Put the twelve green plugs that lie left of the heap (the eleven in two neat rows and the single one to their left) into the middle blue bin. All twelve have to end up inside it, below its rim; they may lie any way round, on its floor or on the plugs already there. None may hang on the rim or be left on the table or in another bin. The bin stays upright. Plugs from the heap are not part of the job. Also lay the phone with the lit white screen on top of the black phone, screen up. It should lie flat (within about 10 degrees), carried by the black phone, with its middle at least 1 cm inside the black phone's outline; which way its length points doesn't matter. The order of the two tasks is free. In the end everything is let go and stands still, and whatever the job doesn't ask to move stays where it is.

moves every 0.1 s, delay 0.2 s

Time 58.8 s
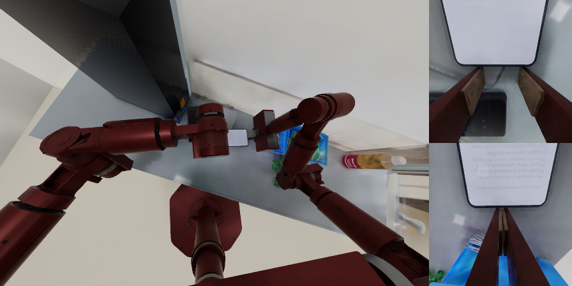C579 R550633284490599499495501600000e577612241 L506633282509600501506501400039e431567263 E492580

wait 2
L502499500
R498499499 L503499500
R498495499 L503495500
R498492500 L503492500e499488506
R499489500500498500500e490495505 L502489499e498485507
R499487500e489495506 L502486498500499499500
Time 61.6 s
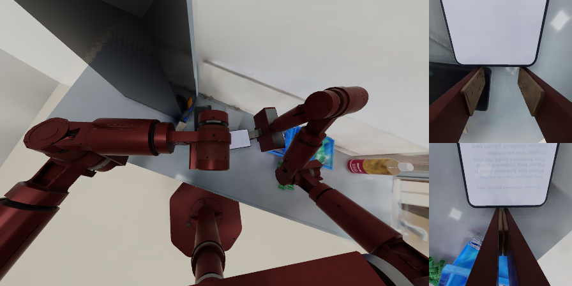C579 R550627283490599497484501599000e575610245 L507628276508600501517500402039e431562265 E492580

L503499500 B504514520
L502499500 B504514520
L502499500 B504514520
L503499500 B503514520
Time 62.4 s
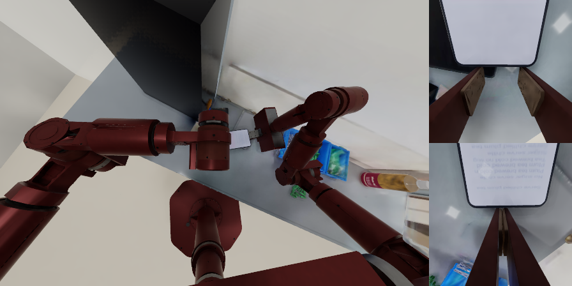C579 R550627283490599497484501599000e575610245 L507628276508600501517500402039e431562265 E492580

L503499500 B504514519
L502499500 B504514520
L502499500 B503510514
L503499500 B502507509
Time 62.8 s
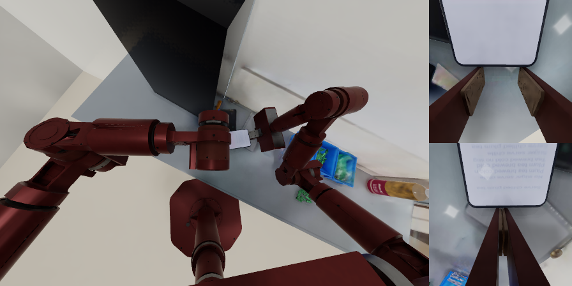C579 R550627283490599497484501599000e575610245 L507628276508600501517500402039e431562265 E492580

L502499501
L502499500
L503499500
L503499500
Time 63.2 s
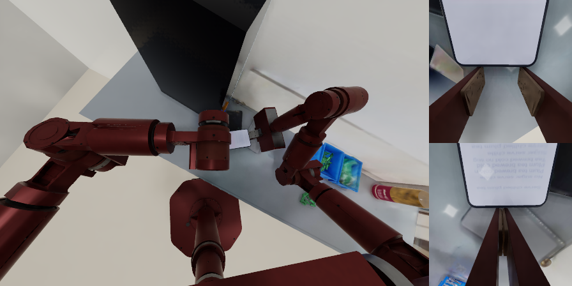C579 R550627283490599497484501599000e575610245 L507628276508600501517500402039e431562265 E492580

L503500500
R500500500 L504501501
R501501501 L505501501
R501504501 L506503501
R501505500 L506504500
R500505499 L504504500e501493502
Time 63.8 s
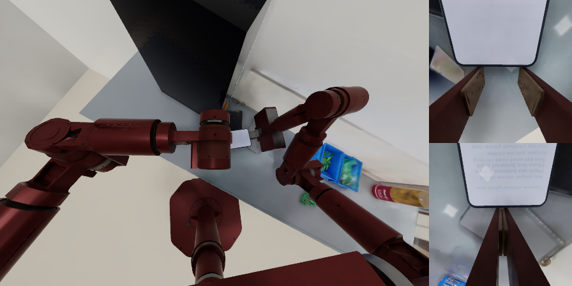C579 R551627284490600498484501599000e575610244 L508628276508600501517500402039e432562265 E492580

R499505500e493501492 L503504500e500493503
R499503500e491500492 L502502501
R499502499 L503501500
R498501499 L503500500
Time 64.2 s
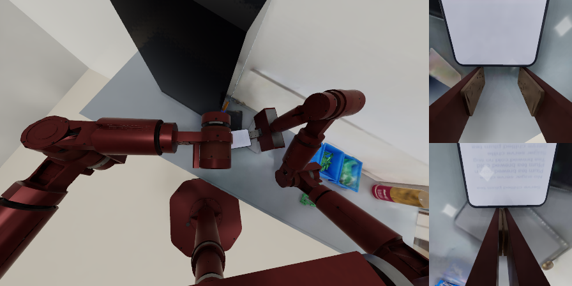C579 R551629284490600498484501599000e575611243 L508630276508600501518500402039e432561266 E492580

L502500500
L502500500
L503499500
L503499500
L503500500
L503500499
L502499500
R500500500 L501499500
R502500500 L500499499
R504499500 L497499499
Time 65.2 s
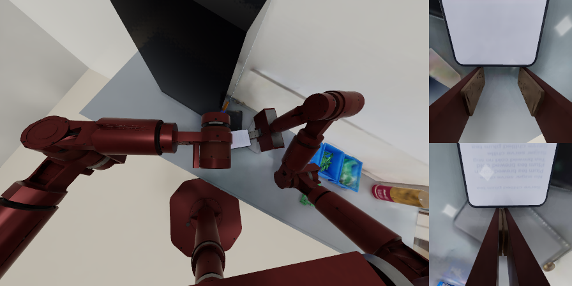C579 R551630284490600498484501599000e574611242 L508631277508600502518500402038e432561266 E492580

R507499501 L494499499
R504499501e502500501 L496499499e496495503
Re504500502 Le500495502
Re508501503 Le501498500
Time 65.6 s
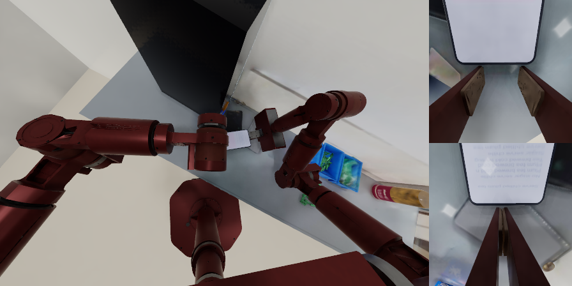C579 R552630284489599497482501598000e575611242 L508630276510599502517500401038e430561266 E492580

Re509501504 Le501499500
Re510501504 Le501499500
R503493500 L498493500
R503493500e505498508 L498493500e499495502
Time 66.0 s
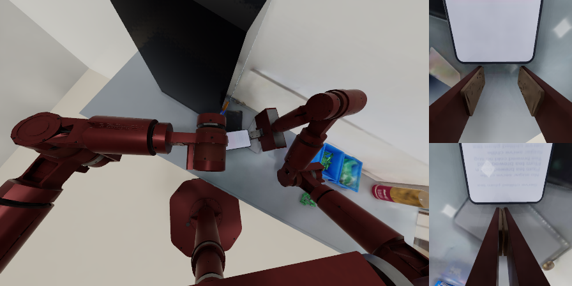C579 R552629284489599498483500598000e578611243 L508630276511599502517500402038e429560267 E492580

R501498501 L499498500
hold
hold
hold
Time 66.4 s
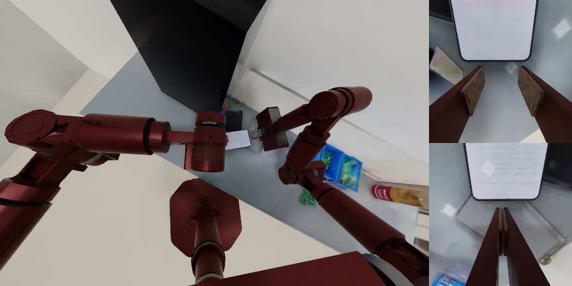C579 R553628284489599498482500598000e579611245 L508628276511599502517500402038e429559267 E492580

hold
hold
hold
hold
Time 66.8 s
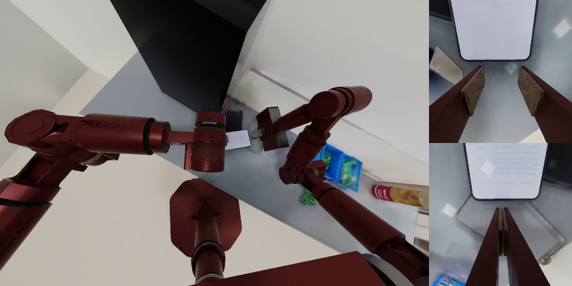C579 R553628284489599498482500598000e579611245 L508628276511599502517500402038e429559267 E492580

hold
hold
hold
hold
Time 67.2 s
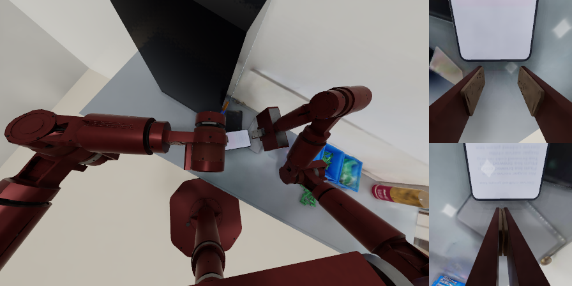C579 R553628284489599498482500598000e579611246 L508628276511599502517500402038e429559267 E492580

hold
hold
hold
hold
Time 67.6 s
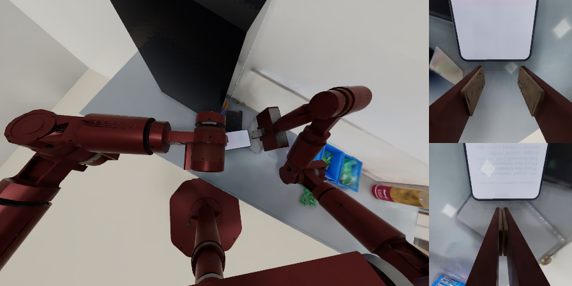C579 R553628284489599498482500598000e579611246 L508628276511599502517500402038e429559267 E492580

done
